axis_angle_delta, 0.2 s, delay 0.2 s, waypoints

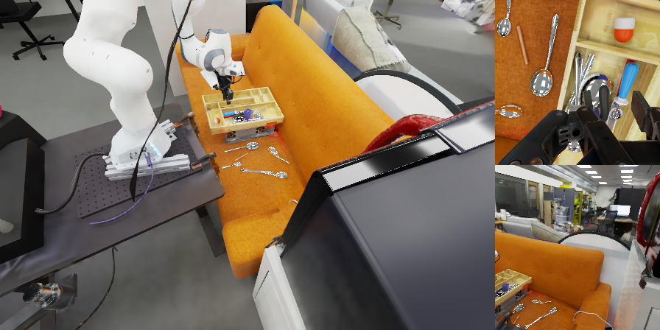R 418 243 297, 0 0 -100, -2 100 0, 42. Camera 78 -663 1038, 27 52 -81, 89 -46 0

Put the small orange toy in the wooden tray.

position: 0.0 0.0 -0.3; rotation: -0.96 -0.24 -0.15 0.4; gripper: 4.2
